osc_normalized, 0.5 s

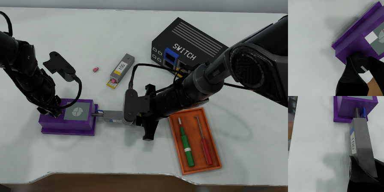R 297 22 39, 10 58 -81, 99 -5 9, 24. L 309 236 84, 0 -1 -100, -72 -70 0, 34. Camera 1 0 707, 48 -1 -88, 0 -100 1

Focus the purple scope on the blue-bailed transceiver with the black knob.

[-0.001, 0.000, -0.002, 0.000, 0.000, 0.000, 1.00, 0.000, 0.000, 0.000, 0.004, 0.000, -0.383, 1.00]
